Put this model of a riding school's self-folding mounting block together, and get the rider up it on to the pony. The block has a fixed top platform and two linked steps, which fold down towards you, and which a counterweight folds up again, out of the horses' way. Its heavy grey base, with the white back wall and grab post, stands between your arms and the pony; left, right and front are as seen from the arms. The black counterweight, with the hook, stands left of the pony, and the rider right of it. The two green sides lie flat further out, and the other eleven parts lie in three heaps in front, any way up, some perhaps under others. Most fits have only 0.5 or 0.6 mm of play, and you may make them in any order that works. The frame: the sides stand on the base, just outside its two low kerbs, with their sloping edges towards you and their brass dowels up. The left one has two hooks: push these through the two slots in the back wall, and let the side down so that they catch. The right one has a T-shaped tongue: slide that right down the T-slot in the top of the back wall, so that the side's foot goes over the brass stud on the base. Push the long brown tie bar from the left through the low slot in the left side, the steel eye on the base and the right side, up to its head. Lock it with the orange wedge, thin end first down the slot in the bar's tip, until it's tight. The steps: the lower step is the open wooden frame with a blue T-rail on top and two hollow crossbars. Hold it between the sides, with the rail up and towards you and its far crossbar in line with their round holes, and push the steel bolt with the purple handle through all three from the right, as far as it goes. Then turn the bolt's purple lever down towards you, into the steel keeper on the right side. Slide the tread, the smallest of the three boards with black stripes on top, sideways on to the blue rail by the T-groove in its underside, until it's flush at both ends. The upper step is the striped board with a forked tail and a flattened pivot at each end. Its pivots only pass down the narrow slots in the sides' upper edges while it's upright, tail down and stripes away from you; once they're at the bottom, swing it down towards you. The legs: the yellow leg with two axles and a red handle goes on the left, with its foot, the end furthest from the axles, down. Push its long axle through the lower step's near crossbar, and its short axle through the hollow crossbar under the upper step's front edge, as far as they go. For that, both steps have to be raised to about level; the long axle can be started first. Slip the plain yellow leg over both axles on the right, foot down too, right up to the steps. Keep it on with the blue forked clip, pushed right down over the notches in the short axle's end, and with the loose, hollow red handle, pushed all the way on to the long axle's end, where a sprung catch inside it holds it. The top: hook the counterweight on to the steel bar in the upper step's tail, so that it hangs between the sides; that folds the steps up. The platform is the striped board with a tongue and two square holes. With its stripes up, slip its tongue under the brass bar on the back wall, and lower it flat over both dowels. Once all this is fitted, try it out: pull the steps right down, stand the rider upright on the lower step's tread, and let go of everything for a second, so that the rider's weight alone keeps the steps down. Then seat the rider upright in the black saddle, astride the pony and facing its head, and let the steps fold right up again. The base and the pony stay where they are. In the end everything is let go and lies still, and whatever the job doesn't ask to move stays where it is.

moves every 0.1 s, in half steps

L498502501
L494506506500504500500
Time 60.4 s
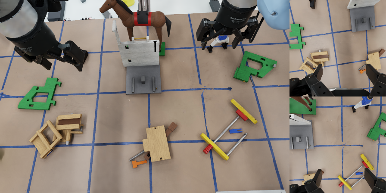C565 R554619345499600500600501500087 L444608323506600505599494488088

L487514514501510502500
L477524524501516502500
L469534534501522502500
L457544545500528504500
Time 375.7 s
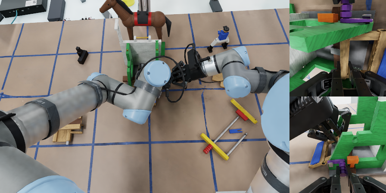C565 R516681353414550499502504600015 L488683354475588540498541409017

hold
hold
hold
hold
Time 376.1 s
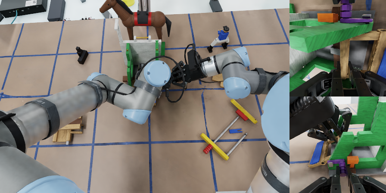C565 R516681353414551500502503600015 L488683354475588540498541409017

hold
R502498499500500500530 L500500500500500500530
R502498499500500500530 L500500500500500500530
R502500499500500500530 L500500500500500500530
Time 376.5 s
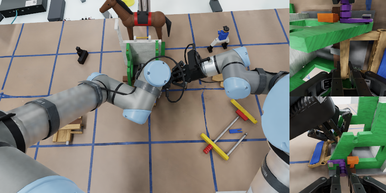C565 R516681353414551500502503600020 L488683354475588540498541409020

R500500500500500500530 L500500500500500500530
R500500500500500500518 L500500500500500500522
L500500500500500500508
hold
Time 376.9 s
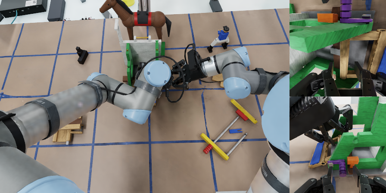C565 R516681353414551500502502600045 L488683354475588540498541409047

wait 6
R511496499 L504488495
R521490500 L507478492
R525486500 L507474489
R532482500 L508466486
R537480500 L510464485
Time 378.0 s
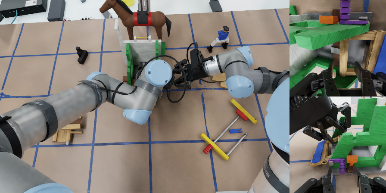C565 R519679353414550500502503600045 L489681352475588540498541409047

R539478501 L511460482
R537480500 L509462483
R537480500 L510464485
R535480501 L510464485
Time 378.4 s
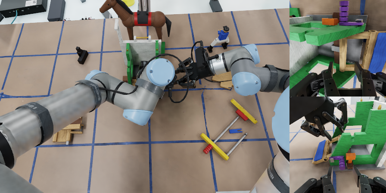C565 R523677353414550500502503600045 L490676350475588540498541409047

R526484501 L507474489
R519490501 L505482493
R512494500 L502488496
R505496502 L499494498
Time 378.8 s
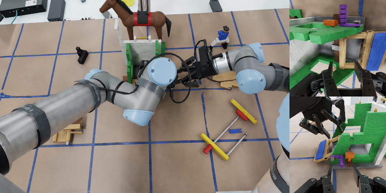C565 R526676353414550500502503600045 L491674349475588540498541409047

L500496500
hold
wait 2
L489480465498500501500
L466446383490500503500
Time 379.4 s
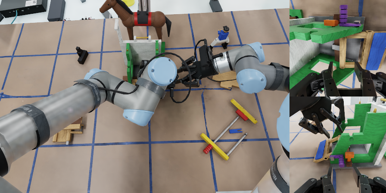C565 R526675353414550500502503600045 L491673348475588540498541409047

L439422302481500504500
L442432317483500503500
L442440319483500503500
L459464374489500501500
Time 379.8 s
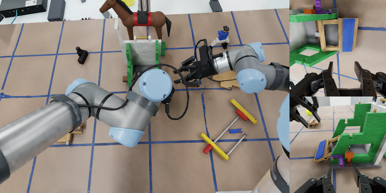C565 R526675353414551500502502600045 L484664328474590534498535406047

L473480419492500502500
L483492454
L492498477
L496500489
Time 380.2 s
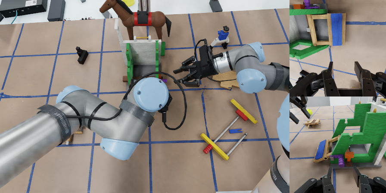C565 R526675353414551500502502600045 L482662320474591532497533406047

L498502492
L500502496
L498502497
L498502497
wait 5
L480506502497500499500
L432516506489498501500
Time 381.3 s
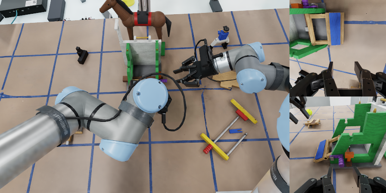C565 R526675353414551500502502600045 L481662320473591531497532405047

L363528506478498501500
L294544497466498501500
L242556478457498497500
L288546475463498496500
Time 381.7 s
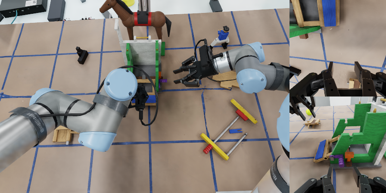C565 R526675353414551500502502600045 L460667320473594520498520402047

L282550456463498491500
L295548439464498486500
L311548430468498484500
L346540435473498485500
